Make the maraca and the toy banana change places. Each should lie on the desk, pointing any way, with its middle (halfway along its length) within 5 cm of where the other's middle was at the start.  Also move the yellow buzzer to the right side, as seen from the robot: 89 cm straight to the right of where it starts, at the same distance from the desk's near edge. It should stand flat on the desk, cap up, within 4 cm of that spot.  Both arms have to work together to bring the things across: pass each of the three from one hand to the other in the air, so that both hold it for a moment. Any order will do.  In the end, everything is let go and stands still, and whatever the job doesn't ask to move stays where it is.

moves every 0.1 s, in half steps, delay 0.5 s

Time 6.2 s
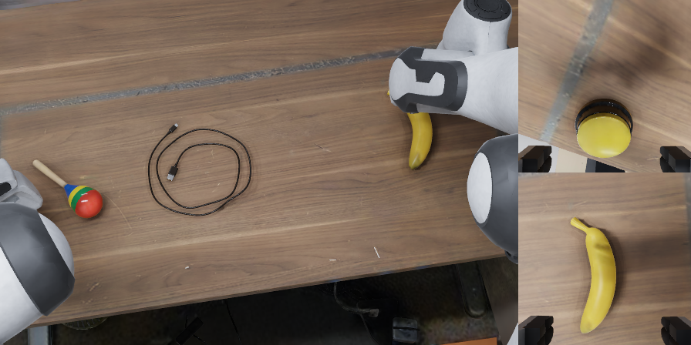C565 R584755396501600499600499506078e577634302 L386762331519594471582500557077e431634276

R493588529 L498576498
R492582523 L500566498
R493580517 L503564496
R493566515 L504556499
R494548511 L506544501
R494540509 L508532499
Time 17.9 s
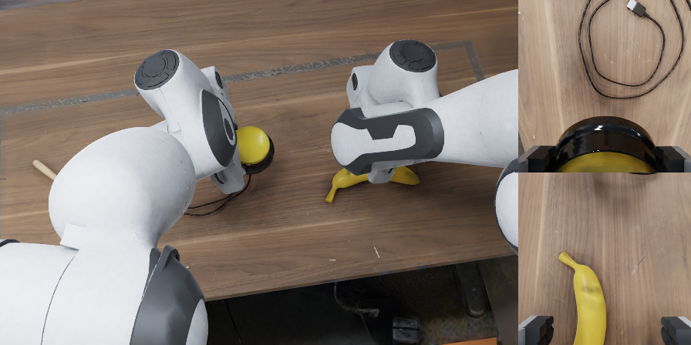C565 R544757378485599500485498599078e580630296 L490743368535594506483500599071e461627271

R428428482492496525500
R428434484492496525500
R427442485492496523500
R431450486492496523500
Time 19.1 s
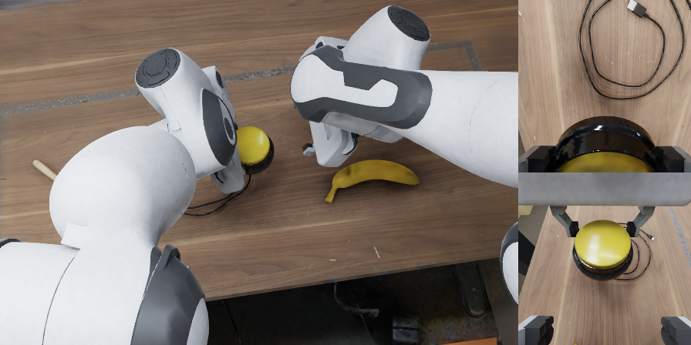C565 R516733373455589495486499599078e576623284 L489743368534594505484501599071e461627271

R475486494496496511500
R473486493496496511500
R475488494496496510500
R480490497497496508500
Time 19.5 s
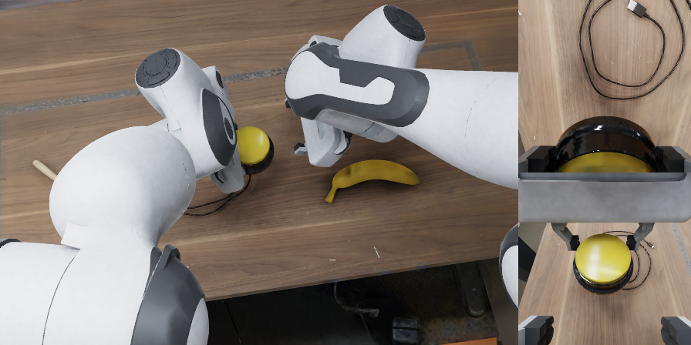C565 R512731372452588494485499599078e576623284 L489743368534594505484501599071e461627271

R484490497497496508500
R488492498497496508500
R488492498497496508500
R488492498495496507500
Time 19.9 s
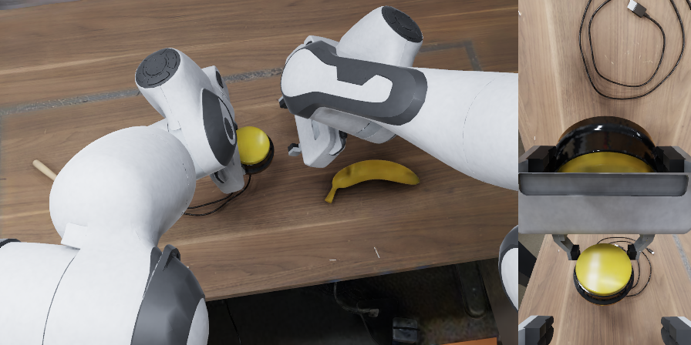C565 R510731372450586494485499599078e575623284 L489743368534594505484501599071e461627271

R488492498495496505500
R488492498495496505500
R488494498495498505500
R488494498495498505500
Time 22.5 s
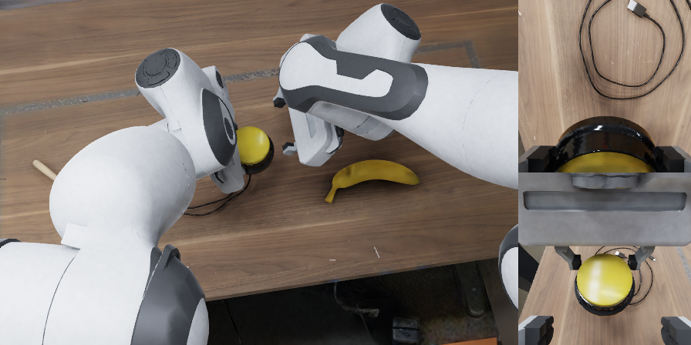C565 R508729372448585492484500599078e576624286 L489743368534594505484501599071e461627271

R490538500503500494500
R491528503503500494500
R491522505505500495500
R491520505505500495500
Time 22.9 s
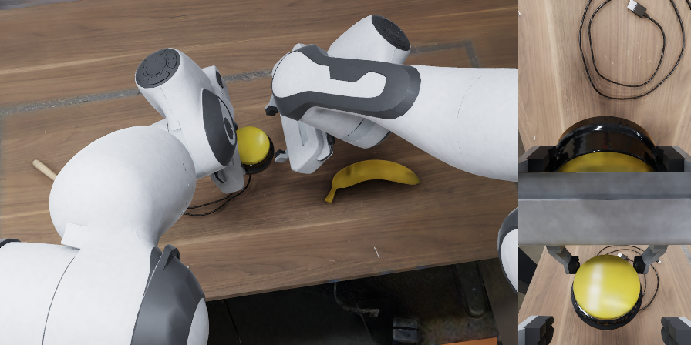C565 R504736370446583490484501599078e576626290 L489743368534594505484501599071e461627271

R489516506505502495500
R489512506503502494500
R487510506503502494500
R489508506503502494500
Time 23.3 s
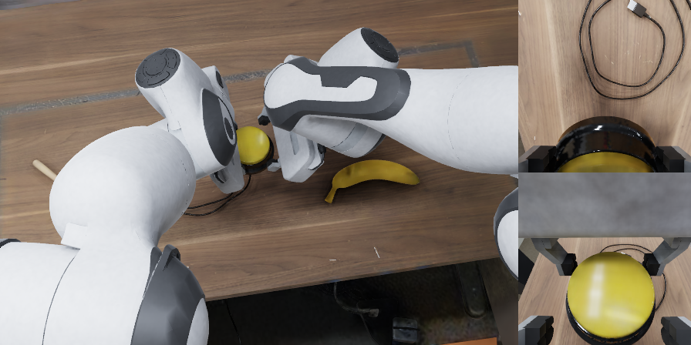C565 R501741369446583489483502599078e577628294 L489743368534594505484500599071e461627271

R493508505503504494500
R497508506503504494500
R501508504501504494500
R501508504501504494500
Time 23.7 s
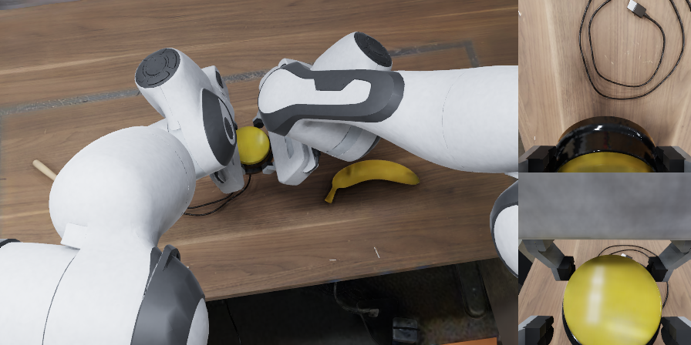C565 R499742369446583489482501598078e576629295 L489743368534594505484501599071e461627271

R501508504501504494500
R501506504501504494500
R501506504501504494500
R501506504501504494500
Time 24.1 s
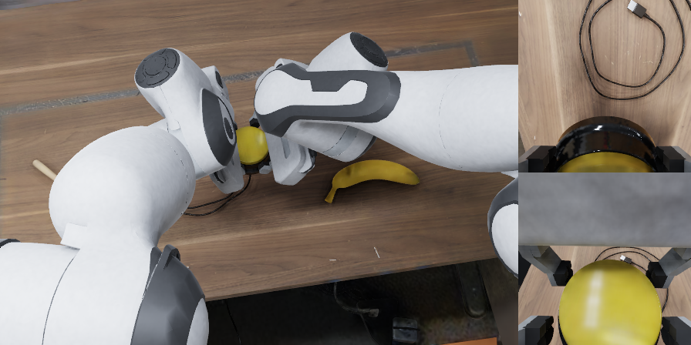C565 R498742369445583490482500598078e576629296 L489743368534594505484501599071e461627271

R501506504501504494500
R503506505501504494500
R501506504503502494500
R501504504
R503504505
R504502503
R504502503
R504502503
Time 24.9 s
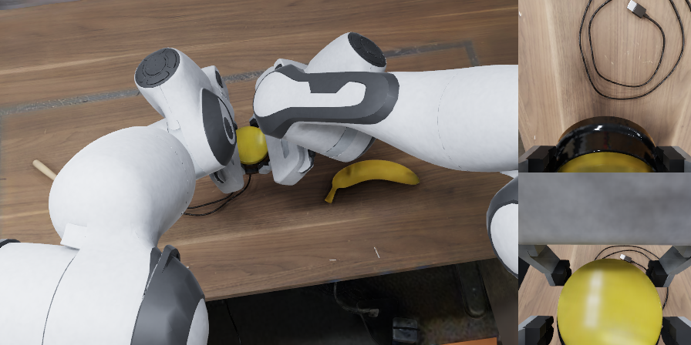C565 R498743369447584490483501599078e576630296 L489743368534594505484500599071e461627271

R504502503
R504502503
R504502503
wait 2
R502500498500500500495
R500500498500500500495
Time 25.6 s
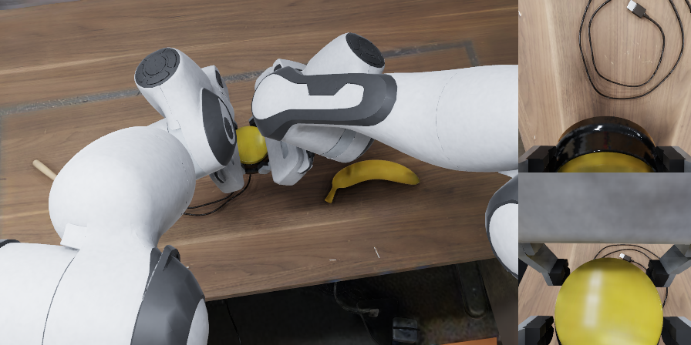C565 R498743369447584491483500599078e575630296 L489743368534594505484500599071e461627271

R502500500500502500490
R502500500500502500495
R502500500500502500495
R502500500500502500495
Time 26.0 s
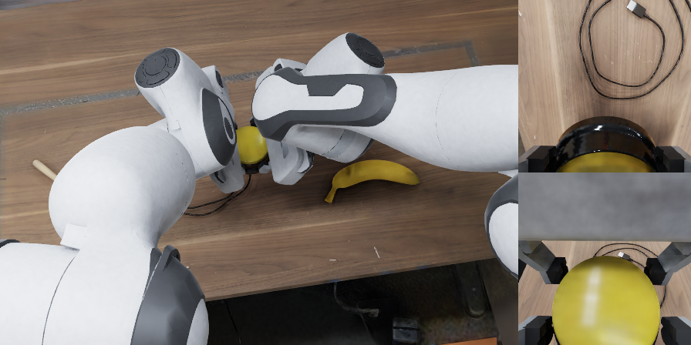C565 R498743370447585491483500599075e575630296 L489743368534594505484500599071e461627271

R502500500500502500505
hold
hold
L500502500500500500514
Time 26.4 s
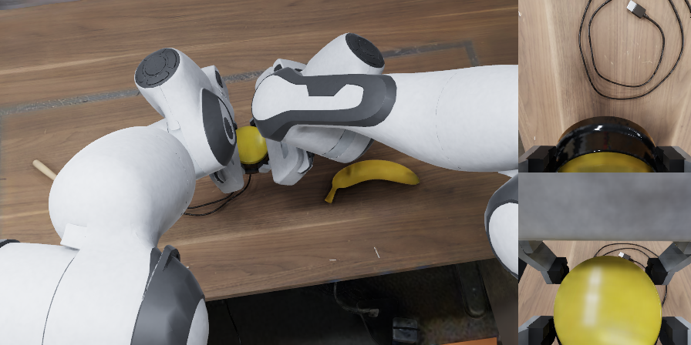C565 R498743370447585491483500599074e575630296 L489743368534594505483500599071e461627271

L500502500500500500507
L500502500500500500506
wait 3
R518498501 L488496498
R536498502 L478492498
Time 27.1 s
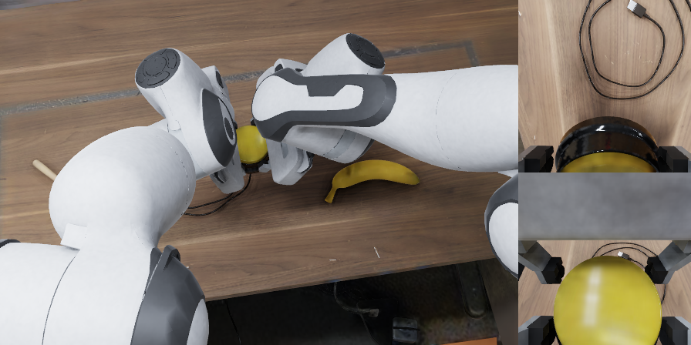C565 R498743370448585492485500599074e576630296 L489743368534594505484500599075e461627271

R566500503 L464488496
R589498503 L450484494
R600496499 L444480492
R603494493500494500500 L437480491500508500500
R602492487500492500500 L435480491500514500500
R600492483500492500500 L431482490502518500500
R578492481500494500500 L442486492502516500500
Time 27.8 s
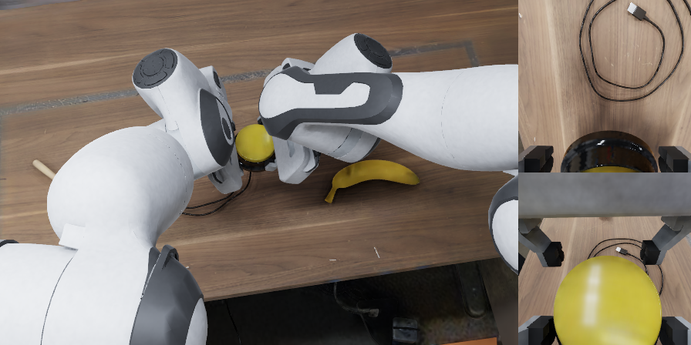C565 R504744372447585493487500599074e578629296 L487743368534594505483500599075e460627270

R579492479500494500500 L442488492502518500500
R581494479500494500500 L441492492500520502500
R591496477500494500500 L435492491500522502500
R576494481500494502500 L444492494500518502500
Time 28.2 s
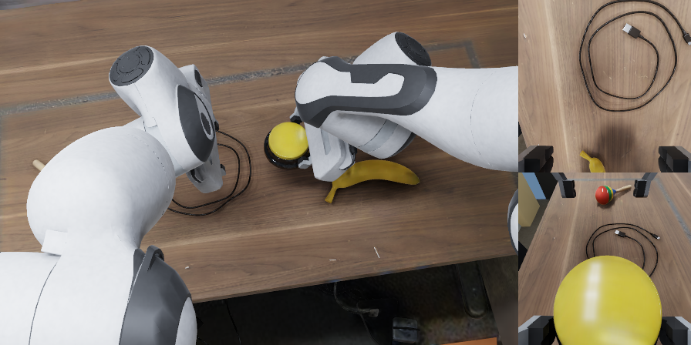C565 R519746373447585493486500599074e581628294 L479741367535594504487501599075e458626269

R581494479500494502500 L441492498500518500500
R581496477500494502500 L439492500500520500500
R589498477500494502500 L433494503500522500500
R573496478500494502500 L442494504502518500500
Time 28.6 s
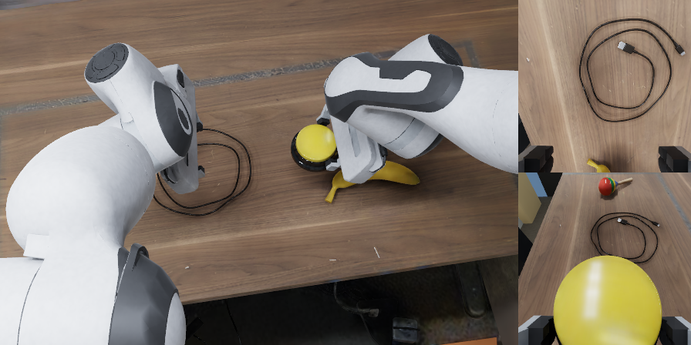C565 R531747372448585493487500599074e584627291 L471741366535594501495500600075e456625268

R577496477500494502500 L440498506502518500500
R579498475502492502500 L440500506500520500500
R588500474502492502500 L434504505500522500500
R573498476500492502500 L444504509500518500500
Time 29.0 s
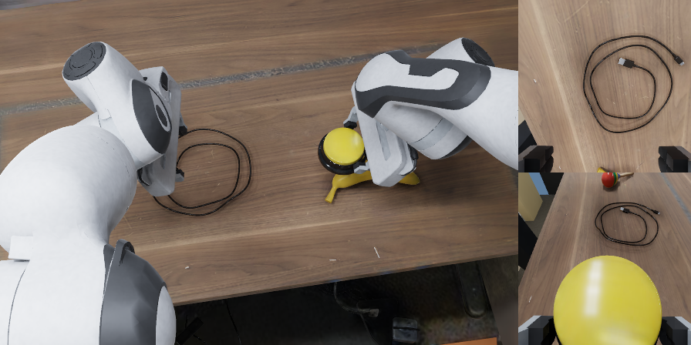C565 R543748371448585492487501599074e586626289 L463741364535594498504501600075e454625268

R577500477500494502500 L441508510500518500500
R579504475500492500500 L439512510500520500500
R588506472500492500500 L433514511500522500500
R573504474500492500500 L441512512500518500500
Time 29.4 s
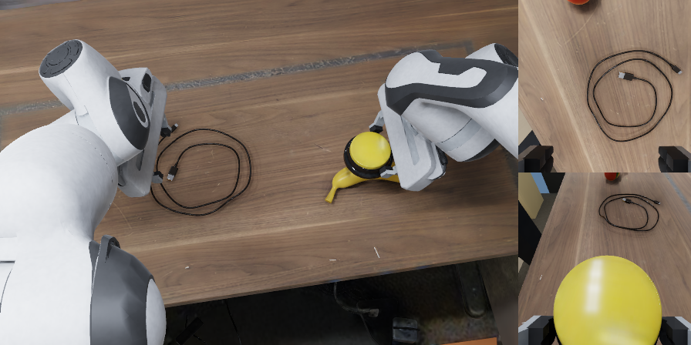C565 R555750369448585493487500599074e588625287 L456740363534594496512500599075e452625268

R575506474500492502500 L439514512498518502500
R577508475500492502500 L437516512498520502500
R586512474498492502500 L433516511498522502500
R569512477498492502500 L441514512500518500500
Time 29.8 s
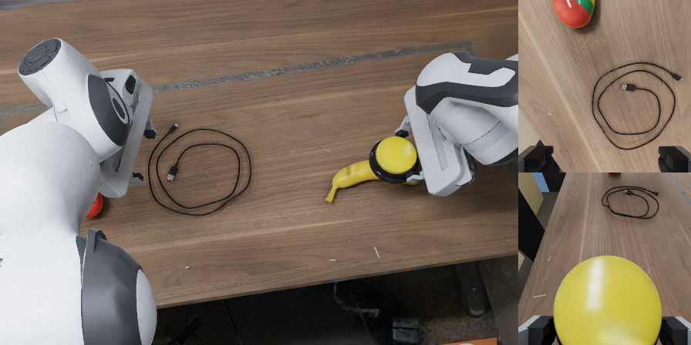C565 R567751368448585493487500599074e591625286 L448741363534594494520499598075e450626269

R571516478497492504500 L439516512500520500500
R572520480499490504500 L437518512500520500500
R583524480499490504500 L431520511498522500500
R567520485499492506500 L441518510498518500500
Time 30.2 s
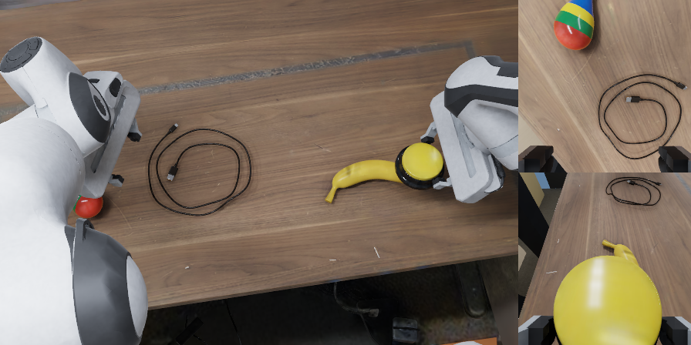C565 R579753365449586494488500599074e594626286 L440743363533594490528500596075e447627271

R569524488499492506500 L439520512498518500500
R573530490499492506500 L439522512500520500500
R579536489499492506500 L435524511500522500500
R562528492499492508500 L445520511500518500500
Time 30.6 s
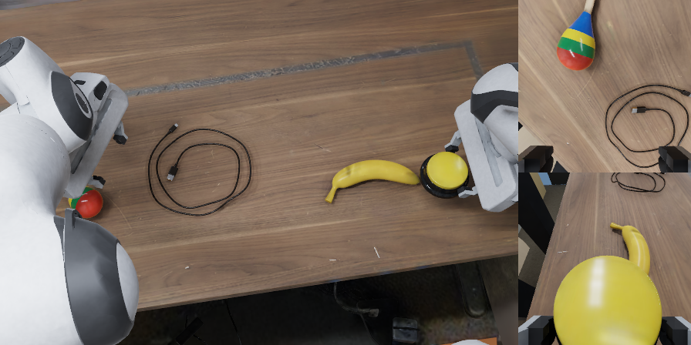C565 R590757362450586493487500599074e598626286 L433744362532594488537499593075e445629274

R562536492501492508500 L443524511498518502500
R560544494501492506500 L443526511498518502500
R554542495501492506500 L446526509498518502500
R545548498501494506500 L446528509498518500500
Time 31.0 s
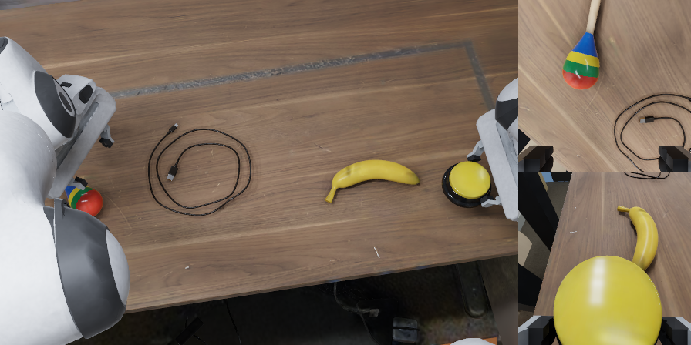C565 R601761359450587493487501599074e602629287 L426747362531594485544499590075e443631276

R535550500501494504500 L450528510498518500500
R528548503501494504500 L454528510498516500500
R517534505502494502500 L464520510500512500500
R513528506502494502500 L468522511500510500500
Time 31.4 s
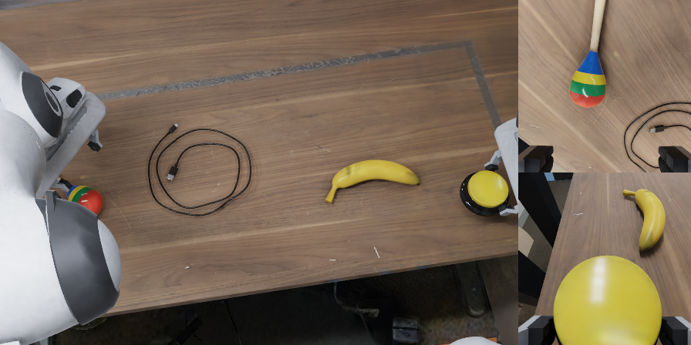C565 R610767357449586492487501599074e608632289 L419750362530594483551500586075e440633279

R511524508502492502500 L470522509500510502500
R509522508502492502500 L472522509500510502500
R509518506504494503500 L474520510500510502500
R507520505504494501500 L476518510500508502500
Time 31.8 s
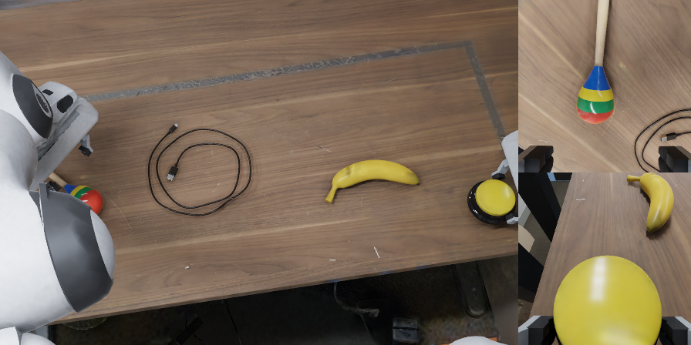C565 R614773356448585492487502599074e613636292 L414753362529594481556499583075e439636281

R507520505504494501500 L478518510500508502500
R507520505502494502500 L478518508500508502500
R507520505502494502500 L478516508500506502500
R507514505502494502500 L480514509
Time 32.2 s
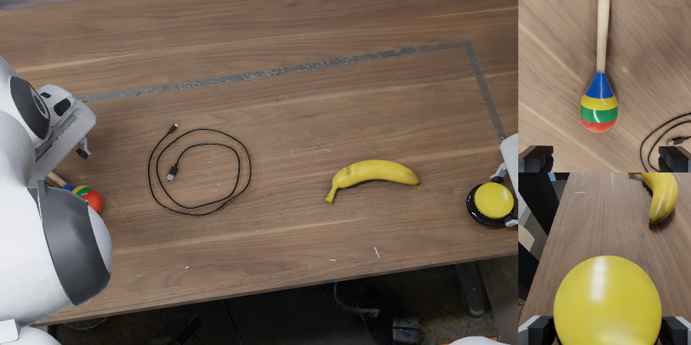C565 R614776357448585492487502599074e615639294 L413755362528594480559499581075e438637283

R507510505502494500500 L480510509
R507506505502492500500 L480508511
R507502505502492500500 L482508509
R505502505502492500514 L482506509
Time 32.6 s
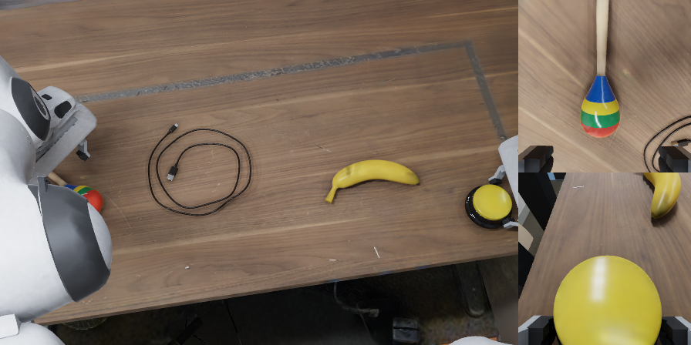C565 R614779357448585492487501599074e616640295 L412757362528594479561500579075e437638284

R505502505502494500505 L482508509
R505502505502494500505 L482508509
R505502505502494500500 L482508509
R505502505502494500500 L482506509
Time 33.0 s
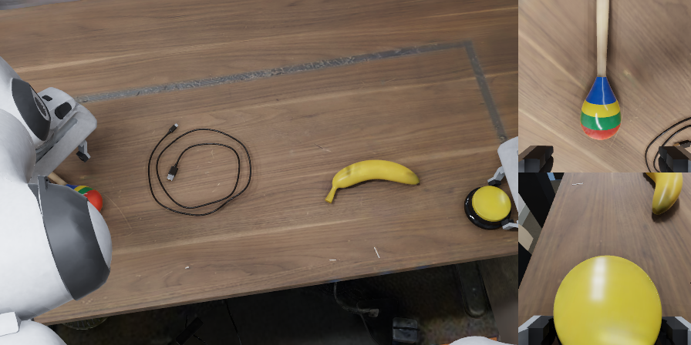C565 R614780357448585492487501599074e616641295 L412757362528594479561500579075e437638284

R506502503502494500500 L482506509
R504502503502494502500 L485506507
L487506506
L489506506
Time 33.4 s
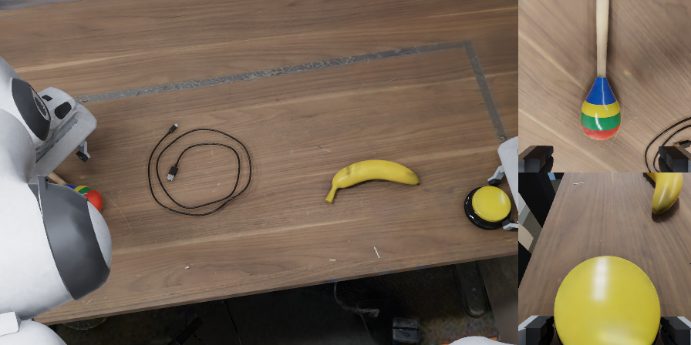C565 R614780357448585492487501599077e616641295 L412757362528594479561500579075e437639284

L489504506
L489504506
L489504504
L489504504
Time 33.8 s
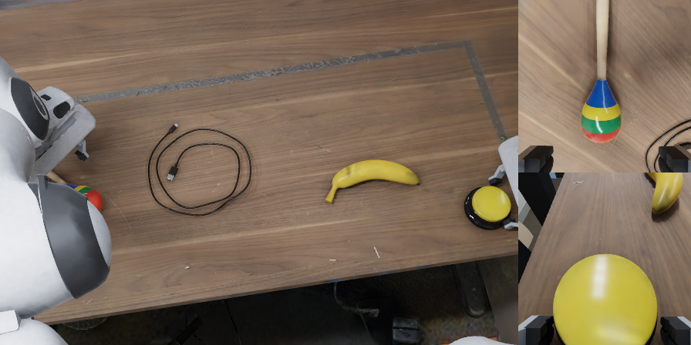C565 R615780357448585492485500599077e617641295 L411758363527594479561500579075e437639284

L489504504
L489504504
L489504504
L489504504
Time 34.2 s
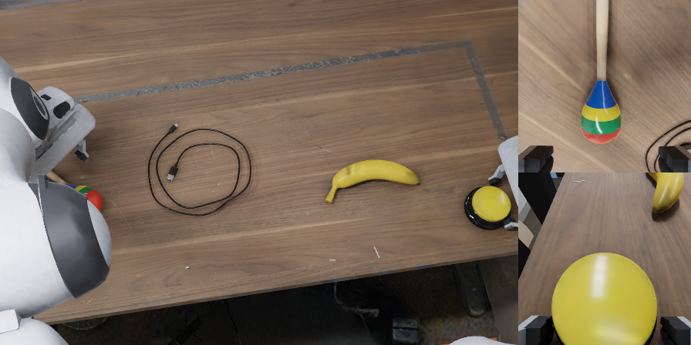C565 R615780357448585492484500599077e617641295 L411758363527594479561500579075e437639285

L493504503
L498502502
hold
hold
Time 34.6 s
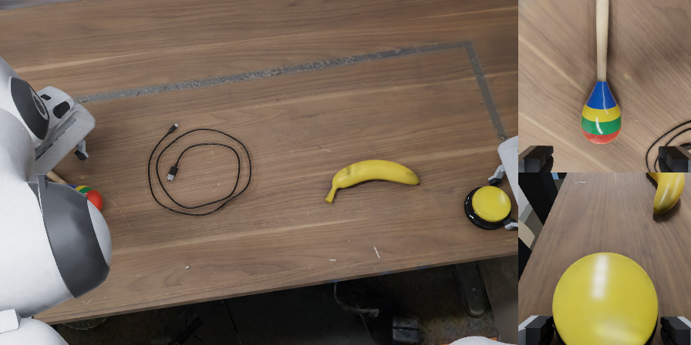C565 R615780357447585491484500599077e617642296 L411758363527594479562500579075e437639285

hold
R504488501 L483504513500502500495
R508474501 L467510525500502500495
R503454505 L451532534500502498495
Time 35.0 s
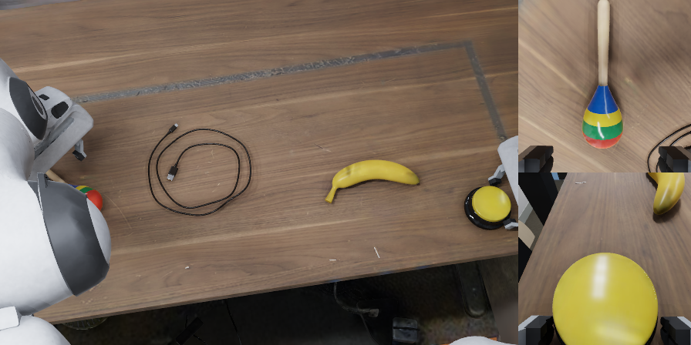C565 R615780357447585491484500599077e617642295 L410758363527594479562500578075e436640286

R501434506 L443554539498500498490
R497428506 L447564538498500498490
R478418508 L456574533496500497490
R460412509 L466578531498500498494
R450418508498506498500 L477568527498500498490
R436422505499506496500 L486562522
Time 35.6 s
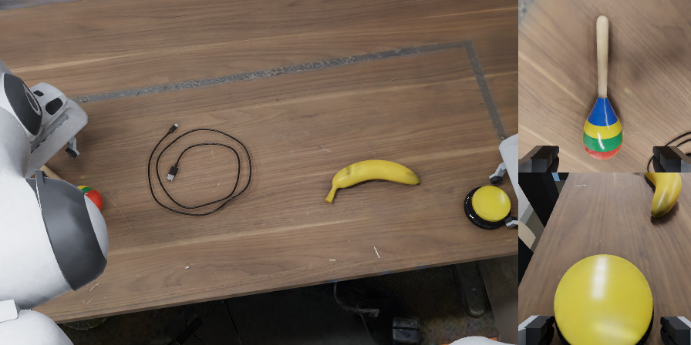C565 R615777358447584491483500599077e616640295 L405760367526594479563500578064e434644288

R426424504499506494500 L493556519500500498506
R427434500499508494500 L495546515
R421436499499508492500 L498540514
R419438496499508492500 L500536512
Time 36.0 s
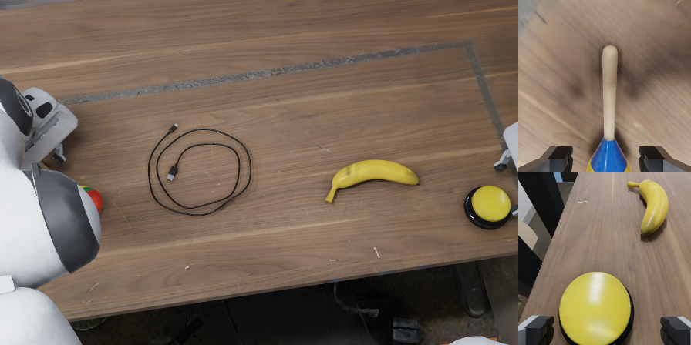C565 R613767361447584490481500598077e611635291 L398771370526594478563501578037e430652294

R426444493499508494500 L500530512
R424446495499508492500 L500522512
R420446494499508492500 L500514512506498499500
R426452493499508494500 L500506512506498499500
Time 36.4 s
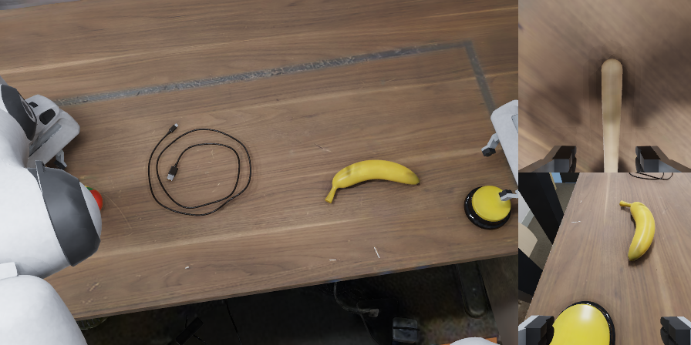C565 R604758364449585490481499598077e604630288 L397779371526593476564502577042e429659297

R422452495499508492500 L502504511506498499500
R418454494499508492500 L502502511506496499500
R424458493499508494500 L503504509506496499500
R420458494499508492500 L503504509506496499500
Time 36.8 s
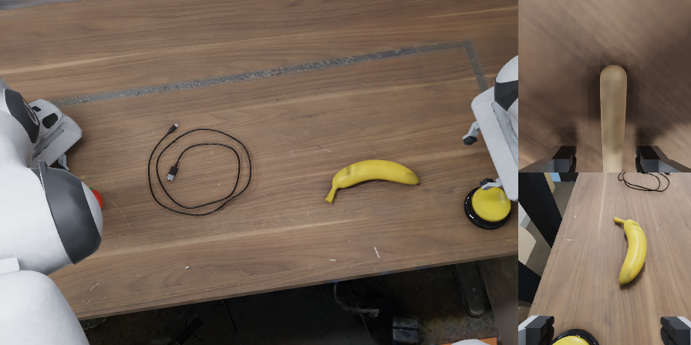C565 R593751366451587491480500598077e597626285 L397782371526593475564502577042e428661299

R418458494501510492500 L503504509506496499500
R426464493501510492500 L503504509506496499500
R422464495501510492500 L505504509506496499495
R420466494501510492500 L505504507504496499495
